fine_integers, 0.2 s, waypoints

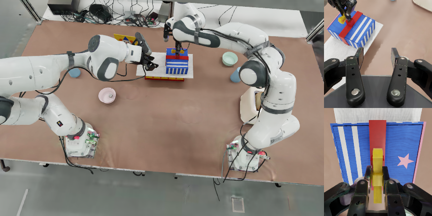R 533 -56 252, -2 -1 -100, 100 4 -2, 16. L 309 72 407, 36 -60 -71, -86 -51 0, 45. Camera -292 -4 1190, 40 2 -92, 8 -100 2
53308,-5639,25203,-21712,-22637,373,1568,30851,7219,40691,22623,-12863,9319,4516

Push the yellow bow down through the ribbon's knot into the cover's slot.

52885,-5592,25402,-21595,-22461,161,49,30882,7241,40739,22645,-12877,9242,4490
